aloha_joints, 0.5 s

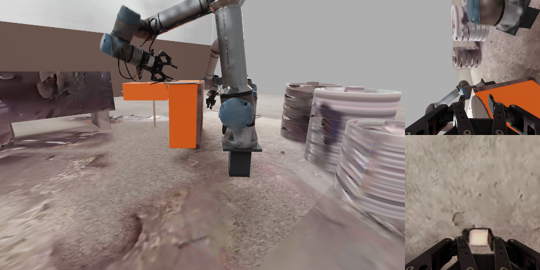R joints 204 -121 -111 -42 104 -104, 157 -842 105, 20 16 -97, -62 78 0, 42. L joints 75 -81 97 -49 -139 71, 322 164 450, -71 -60 -36, 35 13 -93, 50. Camera 128 1172 453, 5 -95 -30, -100 -5 0
[1.317, -1.421, 1.700, -0.860, -2.433, 1.242, 0.58, 3.562, -2.107, -1.943, -0.727, 1.815, -1.821, 0.47]

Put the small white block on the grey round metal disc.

[1.336, -1.547, 1.728, -1.003, -2.320, 1.088, 0.57, 3.562, -2.107, -1.943, -0.727, 1.815, -1.821, 0.01]
